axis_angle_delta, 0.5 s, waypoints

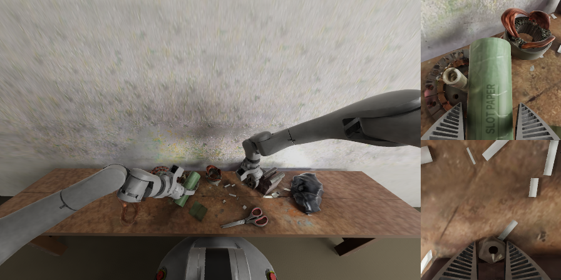R 504 -218 17, 11 -18 -98, 86 52 0, 40. L 441 158 58, 51 -28 -81, -48 -88 0, 76. Base. Camera 41 26 638, 84 1 -54, 1 -100 0

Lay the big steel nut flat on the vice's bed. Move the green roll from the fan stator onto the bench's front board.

right position: 0.0 0.0 0.2; rotation: 0.91 -0.39 0.15 0.3; gripper: 3.0
left position: 0.0 0.0 0.0; rotation: 0.23 -0.72 0.65 0.1; gripper: 6.0
base: 0.0 0.0 0.0
